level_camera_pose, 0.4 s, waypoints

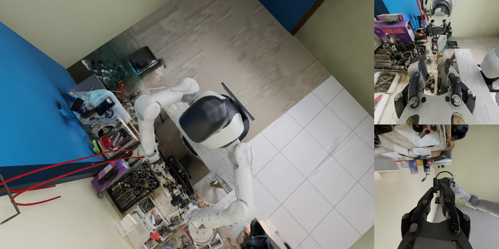R -137 1281 -139, 45 39 -81, 89 -6 46, 14. L -91 1269 -192, -63 22 75, 76 -3 65, 40. Camera 1453, 0 99 17, 100 0 0
R466820215545539419589494546014 L477817202437522575576497565040

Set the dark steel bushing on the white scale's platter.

R469818213550536421586494551000 L475817204438519576577499563039
